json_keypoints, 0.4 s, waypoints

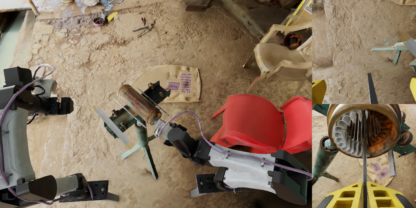R 235 -77 843, 80 36 -48, 59 -59 54, 4. L 272 357 992, 42 0 -91, 1 -100 0, 94. Camera -92 -19 1583, 52 -2 -86, -6 -100 -1
{"right": {"points": [139.6, -120.8, 900.2, 228.4, -70.2, 836.2, 242.5, -84.4, 849.1]}, "left": {"points": [221.6, 357.1, 1100.6, 272.8, 300.0, 992.0, 271.4, 414.4, 991.5]}}

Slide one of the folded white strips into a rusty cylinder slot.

{"right": {"points": [139.8, -119.7, 900.2, 223.5, -62.9, 832.1, 249.2, -88.9, 856.0]}, "left": {"points": [221.5, 357.1, 1100.7, 272.7, 300.0, 992.1, 271.3, 414.4, 991.5]}}
